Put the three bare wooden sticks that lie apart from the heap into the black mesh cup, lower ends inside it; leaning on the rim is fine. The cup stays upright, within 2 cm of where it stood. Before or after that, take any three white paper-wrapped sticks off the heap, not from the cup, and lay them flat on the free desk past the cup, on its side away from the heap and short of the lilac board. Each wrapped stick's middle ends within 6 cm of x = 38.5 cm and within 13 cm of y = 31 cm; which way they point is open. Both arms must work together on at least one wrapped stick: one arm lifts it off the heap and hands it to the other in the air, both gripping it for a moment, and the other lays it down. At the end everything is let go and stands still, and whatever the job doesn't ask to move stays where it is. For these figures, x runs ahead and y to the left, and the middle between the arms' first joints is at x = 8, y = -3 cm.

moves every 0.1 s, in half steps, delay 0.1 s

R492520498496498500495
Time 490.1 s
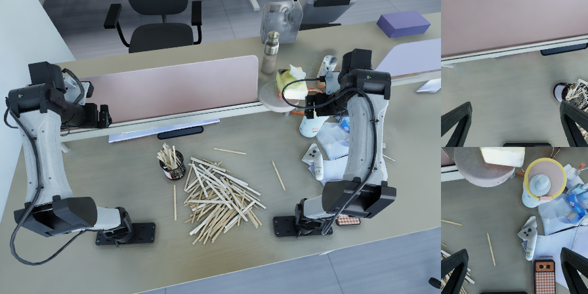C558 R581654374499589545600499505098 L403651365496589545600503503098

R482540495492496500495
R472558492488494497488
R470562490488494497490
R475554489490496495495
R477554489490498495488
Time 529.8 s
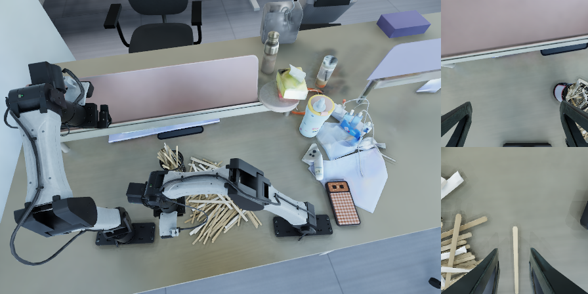C558 R457720313501600500401501487033 L403651365496589545600503503098

hold
hold
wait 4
R500512500500498502495
R502522500500498502495
R506530498498498500494
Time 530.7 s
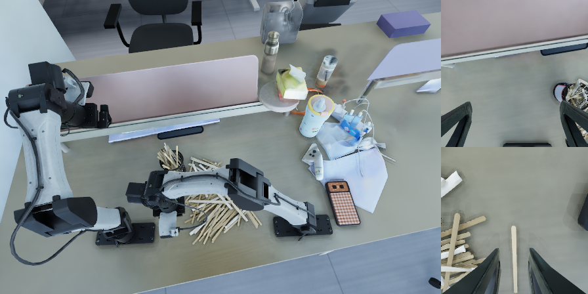C558 R457720313500600500401499487030 L403651365496589545600503503098

R516528497498498496495
R514526499498498496494
R514526499
R512528499
R514528499
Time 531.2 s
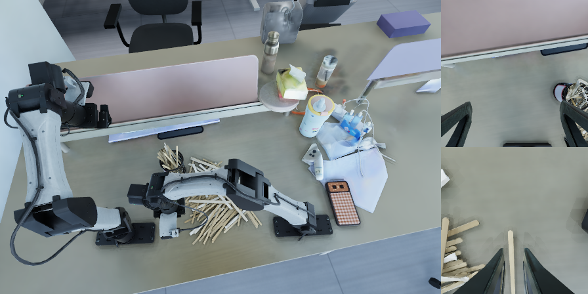C558 R456723313498600500401498487021 L403651365496589545600503503098

R514528499498498494500
R514530497498498494500
R514526499
R514522497
R514518499
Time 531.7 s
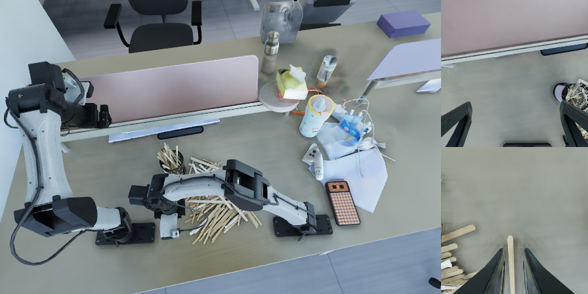C558 R456725313499600500401499487021 L403651365496589545600503503098

R514518499
R514516499
R514516499
R510512499
R504506498
R504506498498500498495
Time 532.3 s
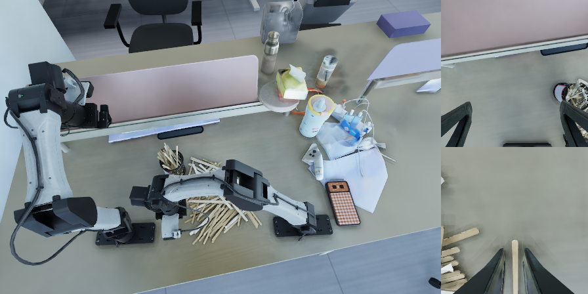C558 R457727313500600500401500486021 L403651365496589545600503503098

R504506498498500498495
R506506498498500498494
R506506498498500498494
R506506498498500498495
R506506498498500498495
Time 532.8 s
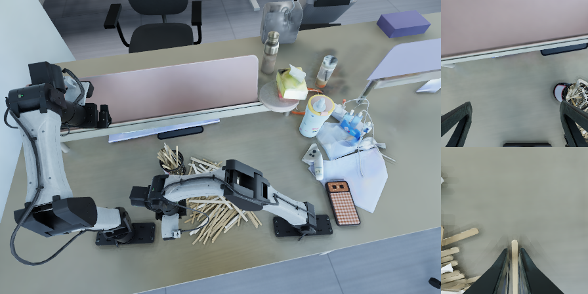C558 R457727313500600500401500486012 L403651365496589545600503503098

R506506498498500498495
R506506498498500498495
R504506498498500498496
R504506498
R504506498
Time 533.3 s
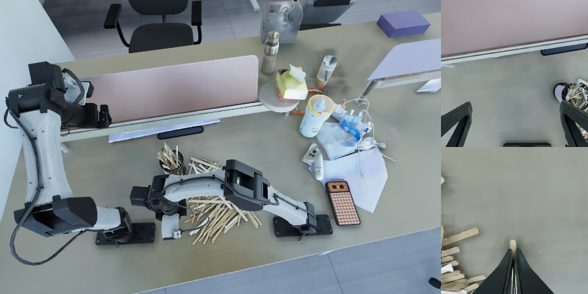C558 R457727313500600500401500486004 L403651365496589545600503503098

R504506498498500498507
R504506498
R504506498
R504506498
R504506496
R504506496
R504506498
R504506498
R504506498
R504494498
R504484498
R500464498
R498444498498502502500
R478422499495508512500
R462404500491514522500
R454394499484522527500
R452388503480530531500
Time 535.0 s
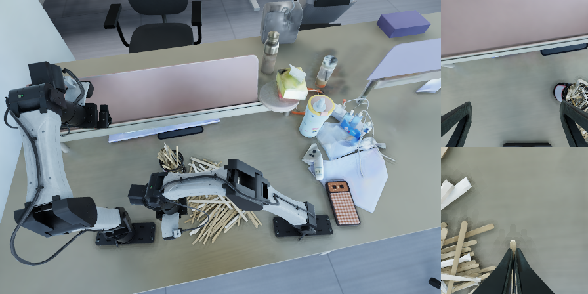C558 R459722312504600497401504487005 L403651365496589545600503503098

R449380509476538535500
R449374509472542539500
R449366509472544541500
R449360509470546540500
R449358511470546542500
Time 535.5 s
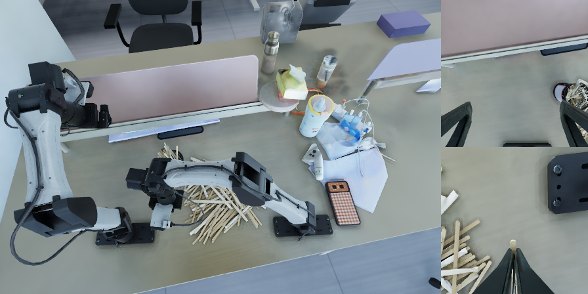C558 R454711313491598483401492508005 L403651365496589545600503503098

R453360513470546540500
R459362518470544540500
R463364518468544538500
R471368520468544538500
R479374523466544534500
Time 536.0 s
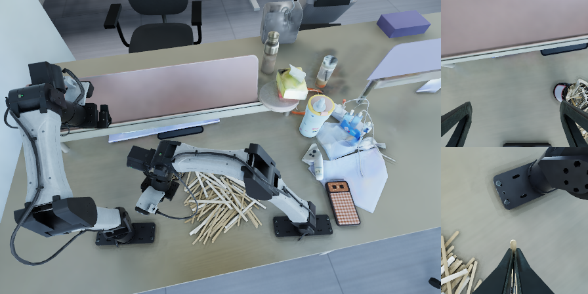C558 R445697317466590473409477536005 L403651365496589545600503503098

R489384525464544530500
R492388530464542530500
R496392534464542528500
R500392538464542528500
R504396542464542530500
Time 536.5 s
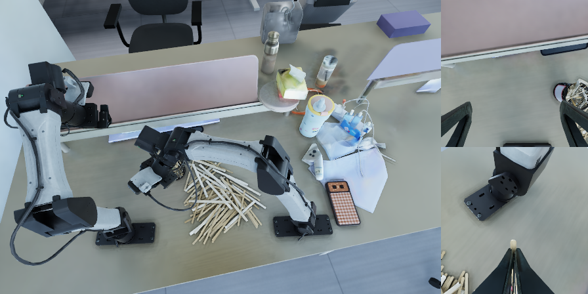C558 R441685325444577470427471562005 L403651365496589545600503503098

R507402546464540530500
R511408549462540528500
R513414549462540528500
R517418549462540528500
R521420547463538526500
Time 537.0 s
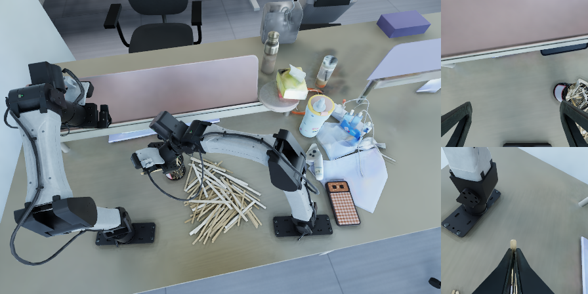C558 R439678336424560474450473583005 L403651365496589545600503503098

R523422549463538526500
R525424551462538528500
R527428554462538528500
R531430554463538526500
R531432554463538526500
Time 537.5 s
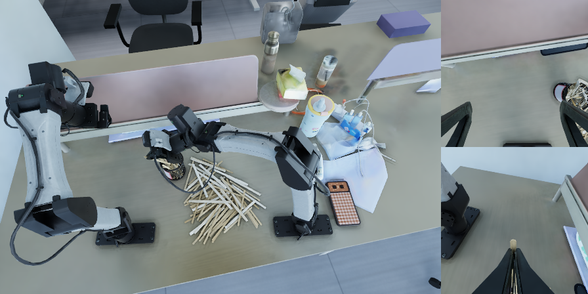C558 R442674347411543484476485596005 L403651365496589545600503503098

R533434554462540528500
R535440554464540528500
R537448556465540526500
R535464550471536522500
R534480542475532519500
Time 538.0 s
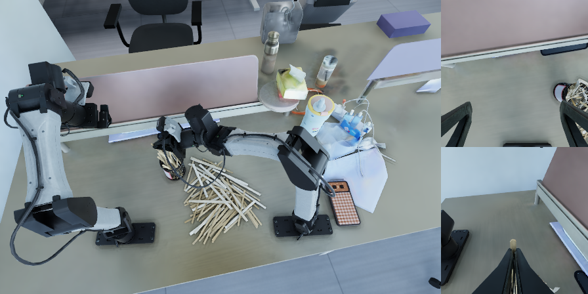C558 R446673357404527497497502600005 L403651365496589545600503503098

R531502526483524515500
R529516518489518511500
R525524511494514508500
R521526511496510506500
R515528513496510504500
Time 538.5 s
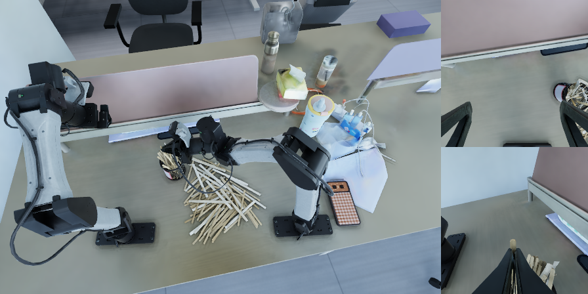C558 R451681358402521503506510599005 L403651365496589545600503503098

R511518517496510502500
R509514517496508502500
R507504518498508504500
R507506518498508504500
R507508516498508504500
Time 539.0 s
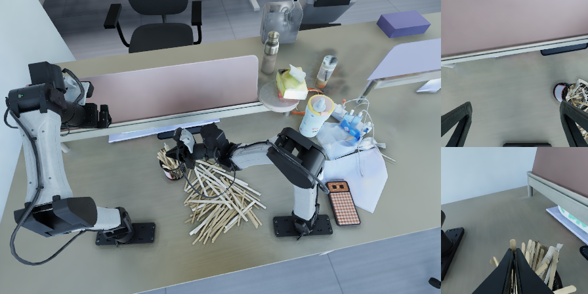C558 R453688357402521504506511599005 L403651365496589545600503503098

R505504516498508504500
R505502516498508504500
R505500516498508504500
R505500516498508504500
R503496516498508502500
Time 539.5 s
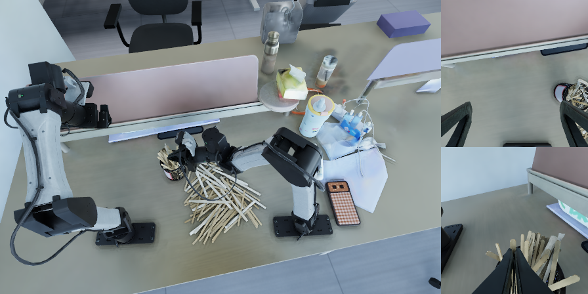C558 R454692356402521504506510599005 L403651365496589545600503503098

R503492518498508502500
R501486518498508504500
R501486518498508504500
R501486518498508504500
R501484518498508504500
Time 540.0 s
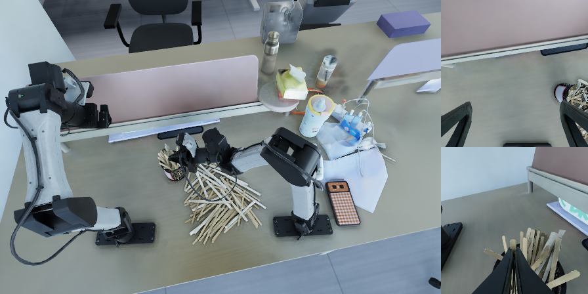C558 R454693356402521504507511599005 L403651365496589545600503503098

R501484518500506504500
R499486514
R498486508
R498488504
R496488502
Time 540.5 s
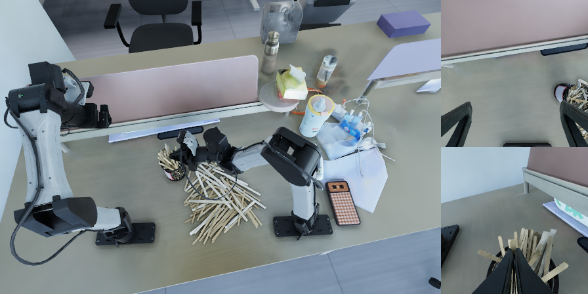C558 R455693358402521507509512599005 L403651365496589545600503503098

R496488502
R498488502
R498488502
R498488502
R498488502
R498490502
R498492500
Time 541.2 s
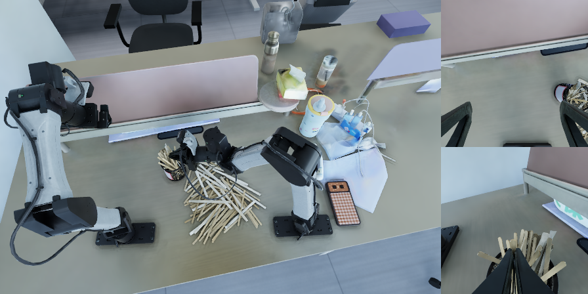C558 R454692358402520507510512599005 L403651365496589545600503503098

R500494500
R500496500
R500496500
hold
hold
R500498500500500500520
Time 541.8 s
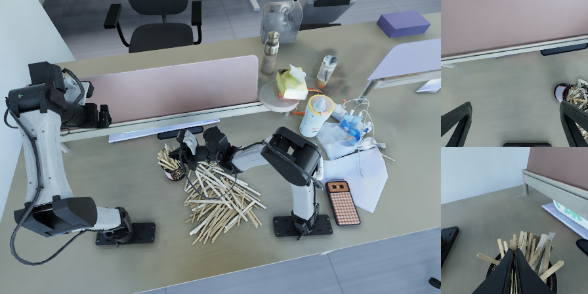C558 R454692359402520507510512599005 L403651365496589545600503503098

R500498500500500500520
R500498500500500500511
hold
hold
hold
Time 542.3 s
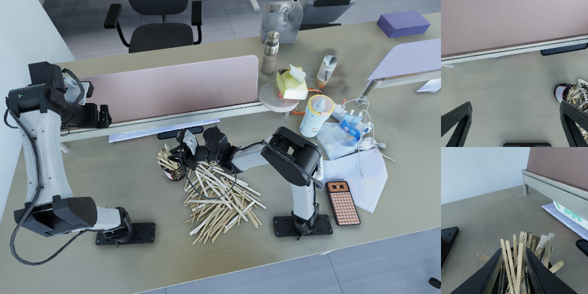C558 R454692359402520507510512599024 L403651365496589545600503503098

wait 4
R514490497
R526480495500500498500
R543474486500500492500
R554480473499498484500
R552502459500494470500
R547514455502492462500
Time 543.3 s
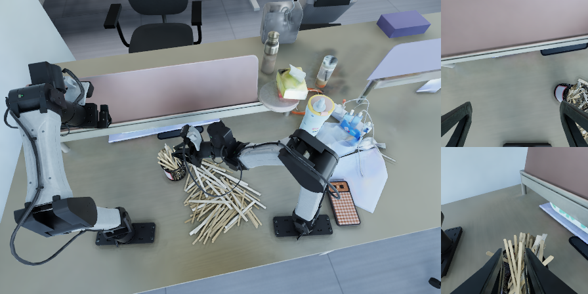C558 R460685358404526508512513598024 L403651365496589545600503503098

R537524454504492458500
R524518457510492461500
R514512459514490461500
R512516459514490461500
R512520463512490459505
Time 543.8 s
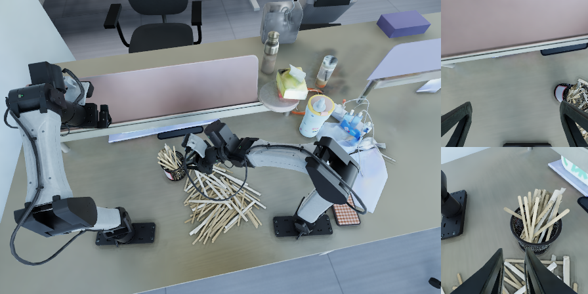C558 R470691348418557502512513598024 L403651365496589545600503503098

R514526465510492457505
R514528469510492457500
R512536469510492457500
R512548469509492452500
R514560469505492450500
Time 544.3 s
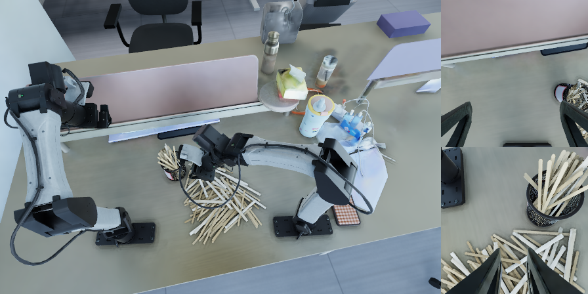C558 R475693340440580500510508599029 L403651365496589545600503503098

R516562469505492448500
R516558469505492450500
R516558469505492450505
R516558469505492450505
R516564471503494452500
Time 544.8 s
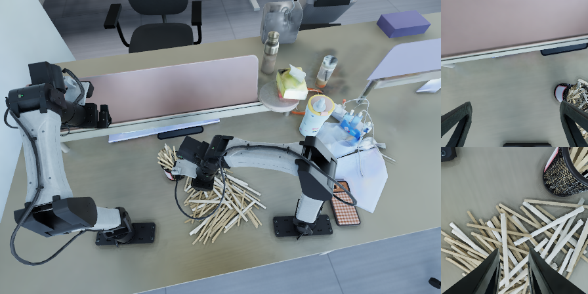C558 R481701332471596498507504600032 L403651365496589545600503503098

R511566475502496456500
R509556482502498468500
R505554486503500478500
R505548490503500484500
R505550488501500484500
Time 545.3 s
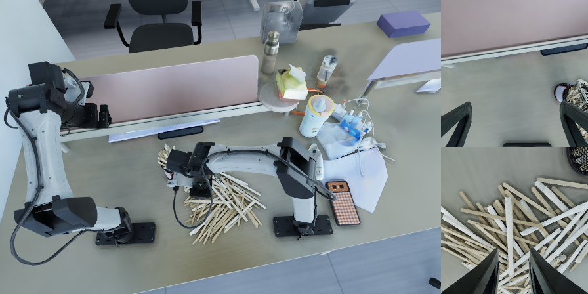C558 R483707329490600499504502600033 L403651365496589545600503503098

R505552488499500484500
R505552488499498486500
R505550488499498488500
R505548488499498488500
R511552487499498484500
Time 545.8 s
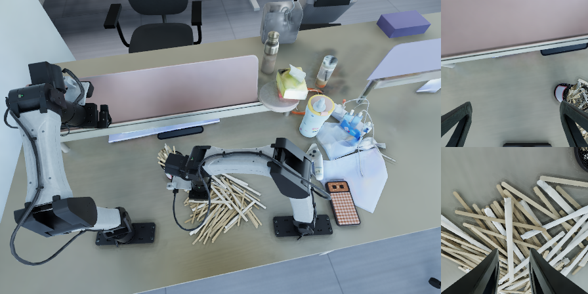C558 R482711328493600500505501600033 L403651365496589545600503503098

R511550487499498486500
R511542487499498488500
R511538487499500488500
R513538487497500488500
R513538487497500488500
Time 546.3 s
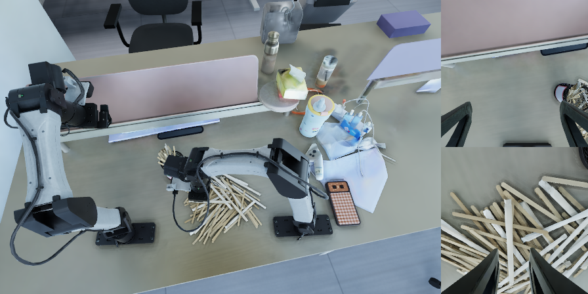C558 R482712328495600500504500600033 L403651365496589545600503503098

R513538489497498488500
R513532489499498490500
R510522493498500492500
R508512496
R504506500
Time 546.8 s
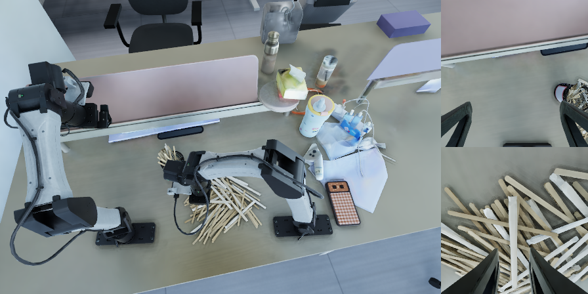C558 R483717327499600499504501600033 L403651365496589545600503503098

R504502500
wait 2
R500512500500500500495
R500520500500500500495
R500524500502500498494
R500518500
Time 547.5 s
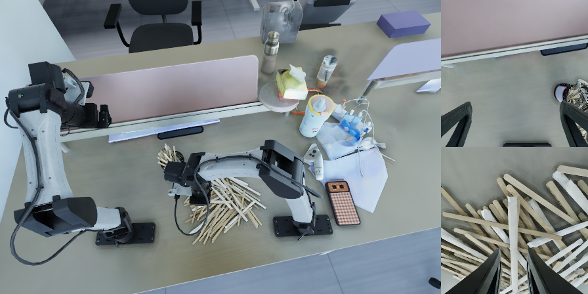C558 R484719327500600499504501600028 L403651365496589545600503503098

R498516500500500500495
R498514500
R498516498
R498514498
R498512498
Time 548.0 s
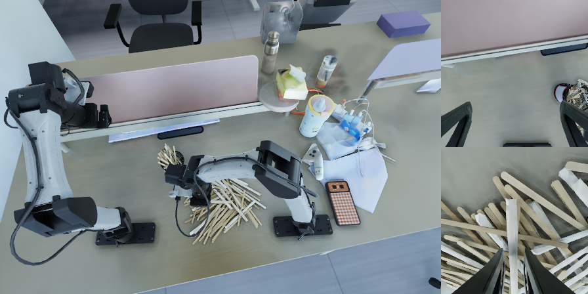C558 R484722327501600499504501600022 L403651365496589545600503503098

R498508498
R498504498
hold
hold
R498500500500500502495
R498500498500500500495
